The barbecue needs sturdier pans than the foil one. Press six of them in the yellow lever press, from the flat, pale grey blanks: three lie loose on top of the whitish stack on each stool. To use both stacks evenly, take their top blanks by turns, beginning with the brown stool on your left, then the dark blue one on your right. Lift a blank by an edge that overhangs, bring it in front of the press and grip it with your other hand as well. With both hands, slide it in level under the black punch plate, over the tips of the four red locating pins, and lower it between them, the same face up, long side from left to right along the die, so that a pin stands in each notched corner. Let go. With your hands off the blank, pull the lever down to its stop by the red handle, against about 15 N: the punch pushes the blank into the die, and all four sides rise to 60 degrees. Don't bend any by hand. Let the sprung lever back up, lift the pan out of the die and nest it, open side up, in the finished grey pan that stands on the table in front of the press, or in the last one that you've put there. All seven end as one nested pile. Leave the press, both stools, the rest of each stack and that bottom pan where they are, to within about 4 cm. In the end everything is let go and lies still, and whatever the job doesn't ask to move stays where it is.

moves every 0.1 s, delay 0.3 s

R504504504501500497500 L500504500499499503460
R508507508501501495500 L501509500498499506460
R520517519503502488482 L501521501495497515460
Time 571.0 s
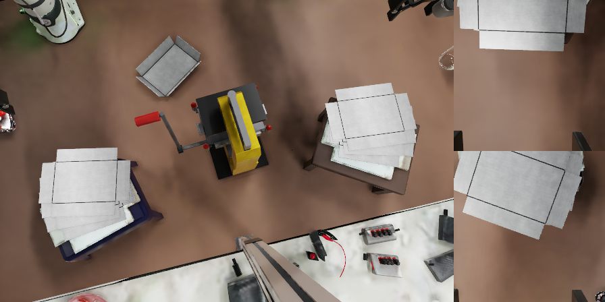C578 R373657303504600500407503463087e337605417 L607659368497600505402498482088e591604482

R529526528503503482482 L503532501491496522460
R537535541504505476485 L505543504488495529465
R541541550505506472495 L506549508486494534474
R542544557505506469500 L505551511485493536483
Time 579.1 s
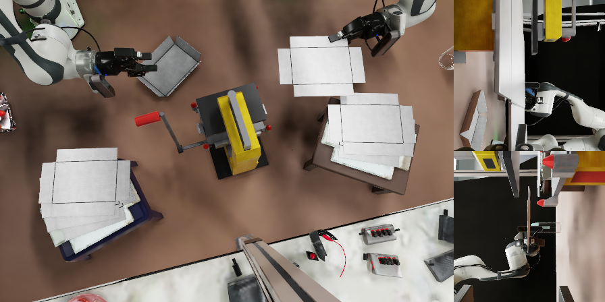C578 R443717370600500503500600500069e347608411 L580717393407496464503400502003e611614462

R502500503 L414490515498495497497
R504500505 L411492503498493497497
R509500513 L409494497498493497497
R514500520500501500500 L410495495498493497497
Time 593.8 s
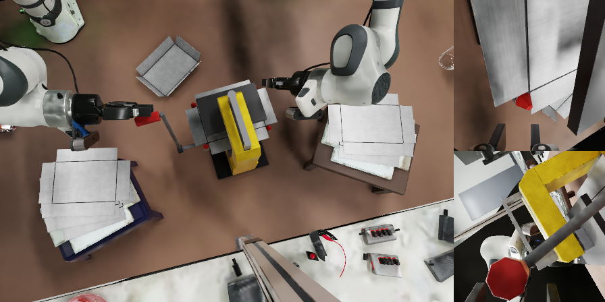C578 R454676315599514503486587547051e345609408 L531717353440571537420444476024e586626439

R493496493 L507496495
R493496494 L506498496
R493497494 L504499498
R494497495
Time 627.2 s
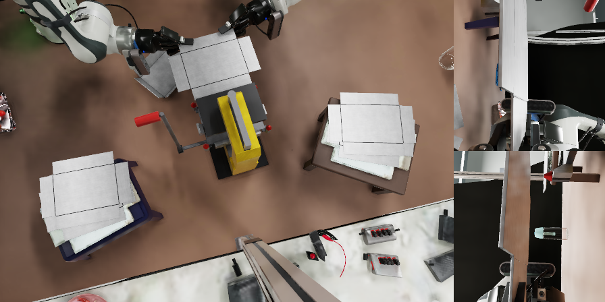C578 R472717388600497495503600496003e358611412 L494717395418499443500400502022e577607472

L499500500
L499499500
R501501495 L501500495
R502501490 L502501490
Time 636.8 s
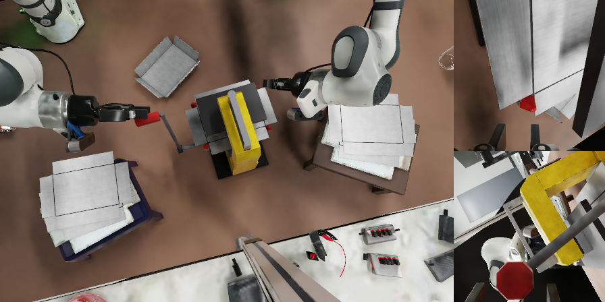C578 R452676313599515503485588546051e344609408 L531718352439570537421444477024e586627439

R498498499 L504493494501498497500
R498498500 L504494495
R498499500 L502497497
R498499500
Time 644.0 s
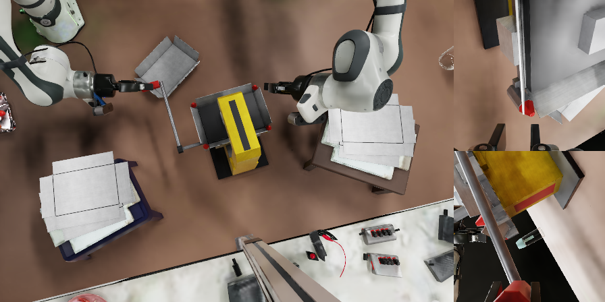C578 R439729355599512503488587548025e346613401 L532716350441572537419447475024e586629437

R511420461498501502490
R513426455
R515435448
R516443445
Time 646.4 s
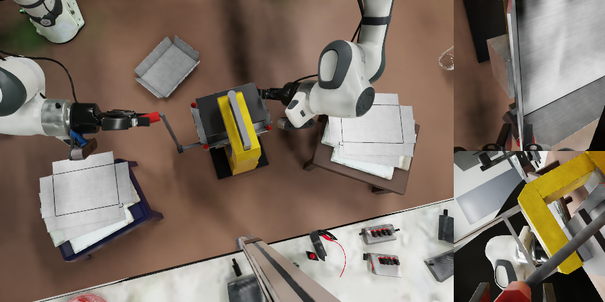C578 R452678310599515503485586548045e344610405 L526725349441572537419446475014e584633434

R498499501
R498499501
R499499501 L498498502
R499499502 L498498502
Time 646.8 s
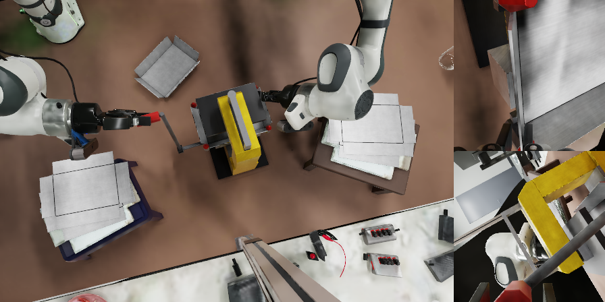C578 R453678310599515503485587548045e344610405 L526727347441572537419446476014e584634433

R499499502 L498498502
R499499502 L498498502
R499500502 L498498502
R499500502 L498498502
R499501502 L498498502
R499502502 L498498502
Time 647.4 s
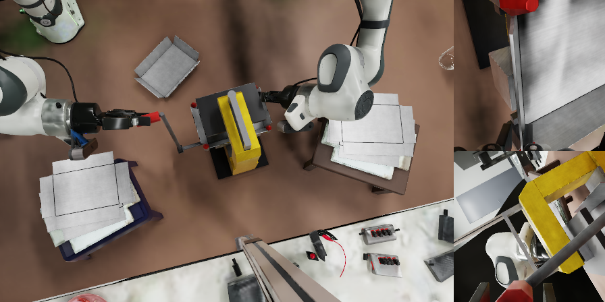C578 R453677310599515503485587548045e344610405 L527727347441572537419446476014e583634433

R499502501 L498498502
L498498502
L498498502
L498498502
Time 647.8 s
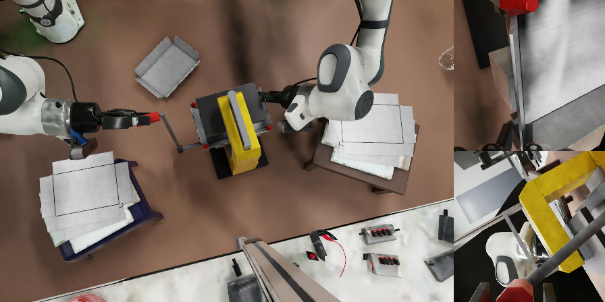C578 R453677311599515503485587548045e344610405 L527727347441572537419446476014e583634433

L498498502
R497498503 L498498502501500500486
R494495506 L498498502501500500486
R486492516 L498498502501500500489
R479489525498500500500 L501501503
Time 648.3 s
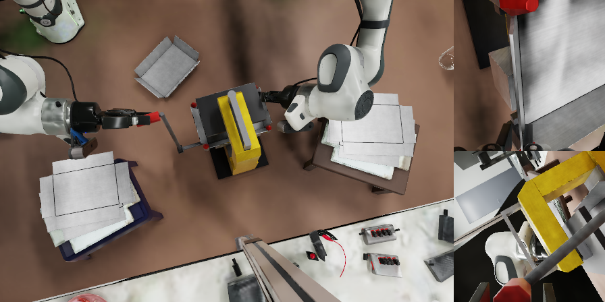C578 R452677311599515503485587548045e344610405 L527727347441572537419446476014e583634433

R468497536495500498524 L501500503
R461506544492499497524 L501500503
R454523550488499494521 L501495503
R451536551484499492512 L502490502501500500497
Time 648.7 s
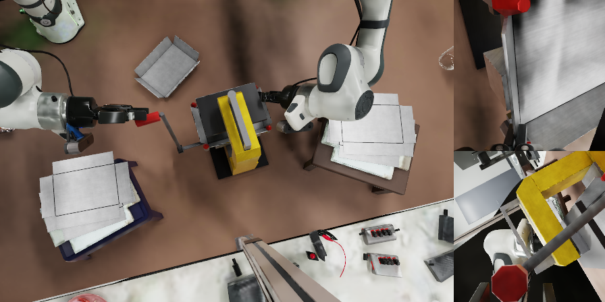C578 R449676315599516503485587547047e343608410 L526726347440572536420446475003e583634433

R450544551482499491500 L502480502504500502497
R451547549481499490500 L503470501506501504497
R452546548480499490500 L503467500508501505497
R454545546480500489500 L503467500509500506497
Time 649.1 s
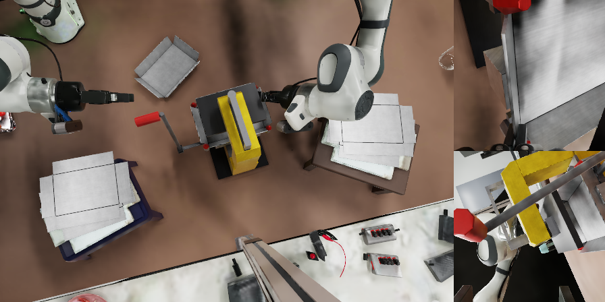C578 R437685328599514503485593535070e339605418 L526726347440571537420446475003e583634432

R458541541481500490500 L504476498506499505497
R461539536482499491500 L504484495504499505497
R471530526486499492500 L503488499503498504497
R479522516490499494500 L501487503503498504497
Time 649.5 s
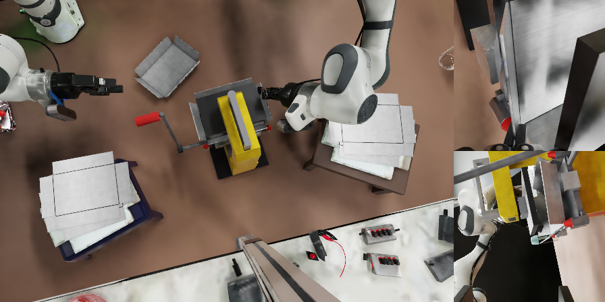C578 R422701344600508503492598516069e336605418 L525719348440568543420447472003e584636431

R488511506494499495500 L498483514505498505497
R495503500496499496500 L495479523507498506497
R498498496498499497500 L493476533508498506497
R499497495498499497500 L493475540509497506497
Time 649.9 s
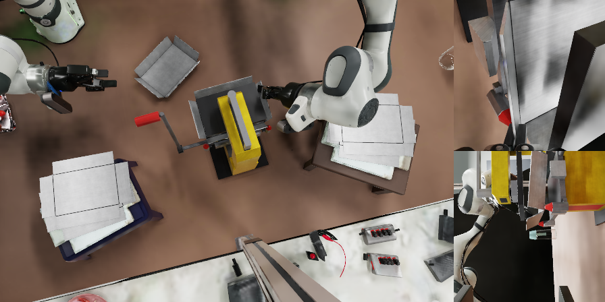C578 R413711354600503503497600503069e335606413 L525718349440565545420447471003e584637430

R499496494499499497500 L493474545508497505497
R499497494 L494474548506497504497
R498498494 L494475550505497504497
R499500494 L494477552504497503497
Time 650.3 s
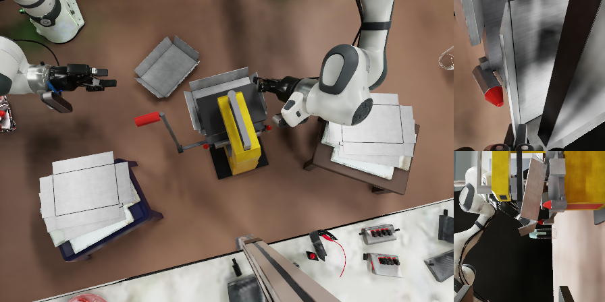C578 R413712355600502503498600501069e335607411 L521715356438559551422447467003e584635432

R500501496 L493480554503496503497
R501501498 L493483554501496502497
L491487558499495501497
L490490561497496501497
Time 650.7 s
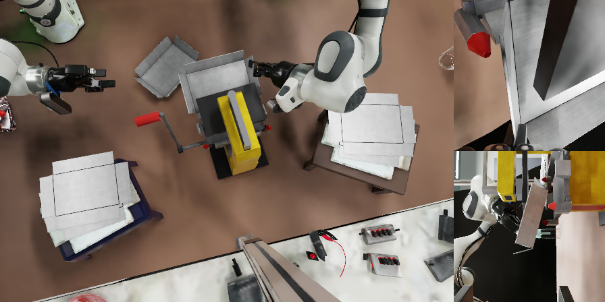C578 R412711354600500503500600500069e334607410 L518711368437554556423447464003e584628438

L482498563495494500497
L476504563493492500497
L463517556491487498497
L454527550490483497497
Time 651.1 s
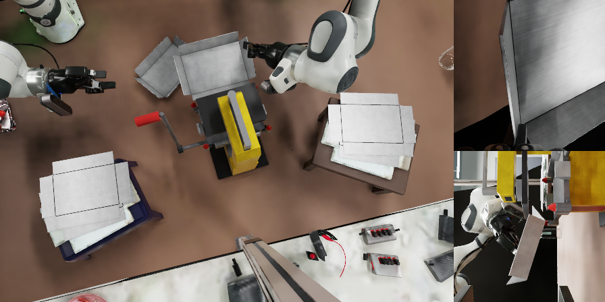C578 R412712353600499504501600500069e334608409 L513708383436552557424448461003e583620447

L447535543489480495497
L445539539489479494497
L445540536490478494497
L447539533490478493497
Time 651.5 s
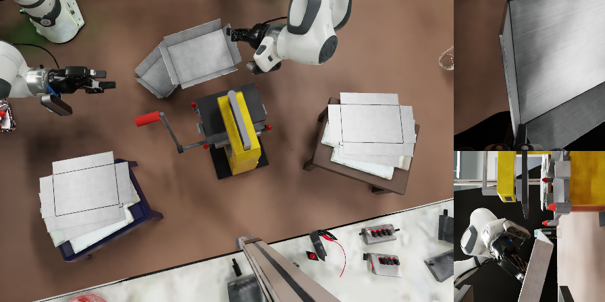C578 R412712353600499504501600500069e334608409 L498714396431555548427448456003e580612459

L449539530490478493497
L450539527490478493497
L451539524490479493497
L451541521490480493497
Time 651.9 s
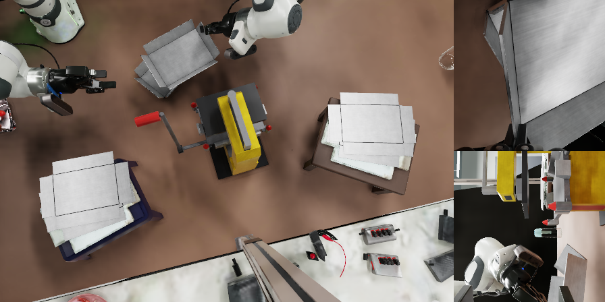C578 R412712353600499504501600500069e335608409 L476727407426561529435448445003e573610465

L463535513491485494497
L472528505493488495497
L487516493494493496497
L498508486495495497497
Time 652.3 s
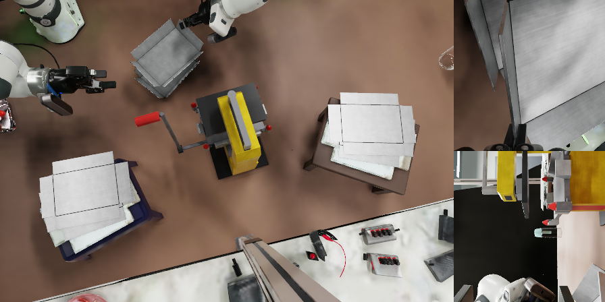C578 R412712353600499504501600500069e335608409 L457738418426566509445447435003e564612466

L505502484495497498497
L508498486495498498497
L510497488495498498497
L511497489495499498497
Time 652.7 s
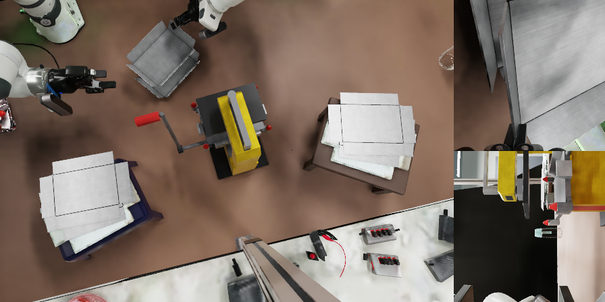C578 R412711353600499504501600500069e334608409 L450744420427568504448448432003e558616462

L509497492496499499497
L507496495
L504495499
L503495501
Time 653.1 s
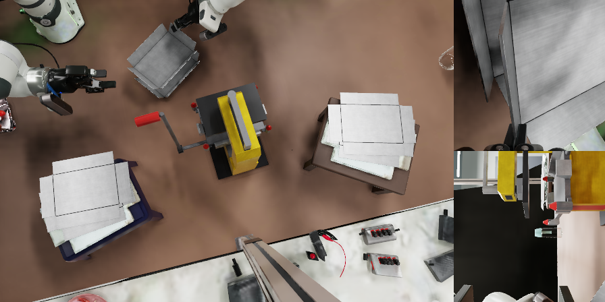C578 R412711353600499504501600500069e334608409 L451745418428569501448447433003e558617462

L502496503
L502498503
L503500503
L503501503
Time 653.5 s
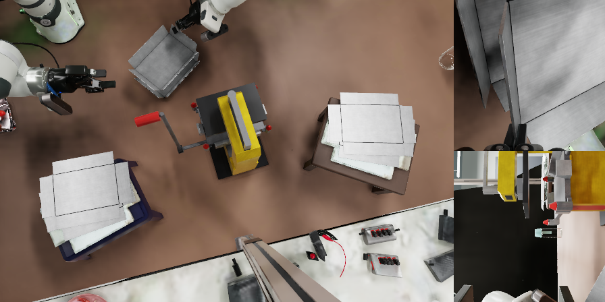C578 R412711354600499504501600500069e334608409 L452744416428569499448445434003e558617462

L502501502
hold
hold
hold
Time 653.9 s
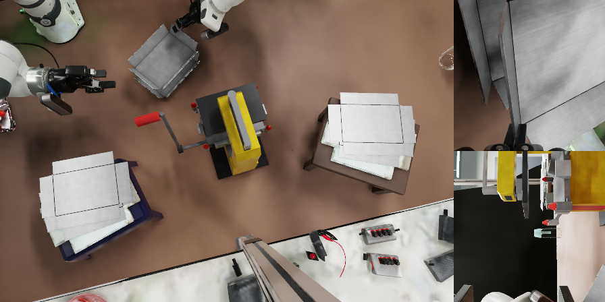C578 R412712353600500504500600500069e334608409 L452744417428569499448445434003e559616462

hold
L499503500
L499506500501500499497
L498515500502500497497
L498524499502501495497
L497532499503501494497
L495538499504501493497
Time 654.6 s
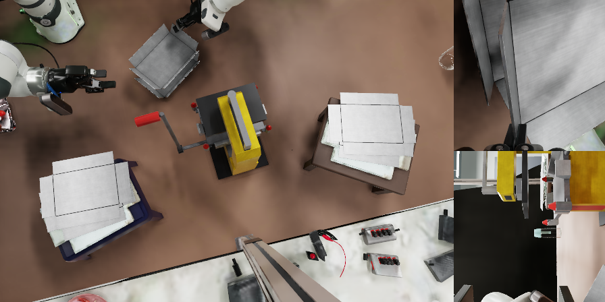C578 R412712353600500504500600500069e334608409 L452744417428569499448446434003e559616462

L492534497504500493497
L490529496503499494497
L490521495502499496497
L491515495501499497497
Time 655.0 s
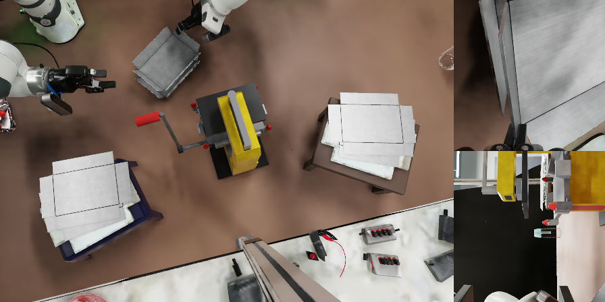C578 R412712353600500504500600500069e334608409 L454748418430572501446448434003e558618460

L492512495
L493510495
L493510495
L493510495
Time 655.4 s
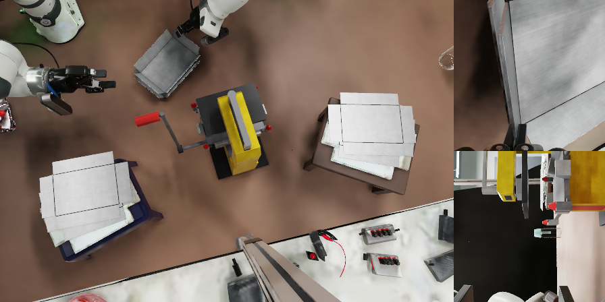C578 R412712353600500504500600500069e334608409 L453753418433574503444452433003e556621457

L494510496
L496508497
L498505498
hold
